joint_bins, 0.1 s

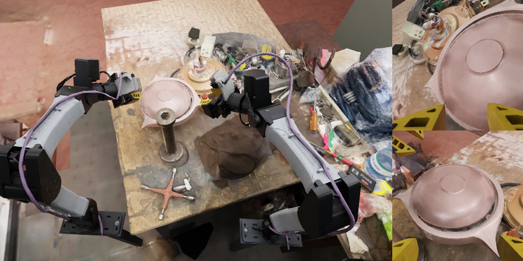R joints 22 83 71 -17 -32 -18, 364 -70 273, 49 76 -42, 85 -53 2, 61. L joints -4 89 73 -24 39 61, 416 182 229, 55 -66 -52, -82 -33 -46, 32. Camera -112 -40 874, 50 1 -87, 5 -100 2

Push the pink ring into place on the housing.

128 128 128 128 128 128 167 125 134 136 120 126 119 87
